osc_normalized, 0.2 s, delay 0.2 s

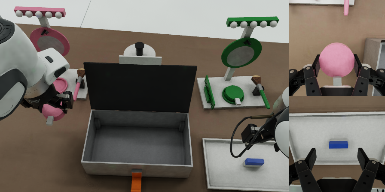R 356 -306 98, 0 2 -100, 3 -100 -2, 78. L 403 290 133, 19 4 -98, 7 -100 -2, 64. Camera 36 4 733, 59 4 -81, 9 -100 1

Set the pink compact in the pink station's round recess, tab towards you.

[0.000, -0.001, 0.000, 0.003, 0.002, 0.005, -0.77, 0.144, 0.066, -0.049, -0.005, 0.005, -0.004, 0.46]
